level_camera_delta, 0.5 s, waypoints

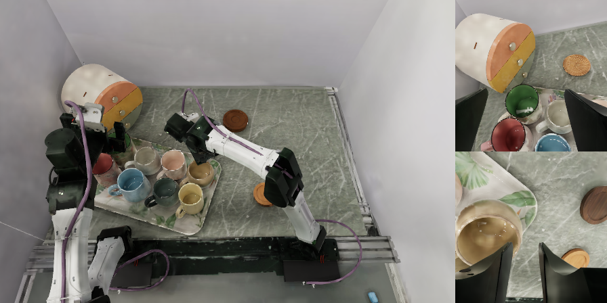R -38 817 473, 5 87 49, 88 -26 39, 30. L -323 626 454, 4 15 99, 98 16 -6, 92. Camera 958, 3 86 51, 100 -4 0

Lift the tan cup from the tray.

R503504495504499498500 L500500500500500500500
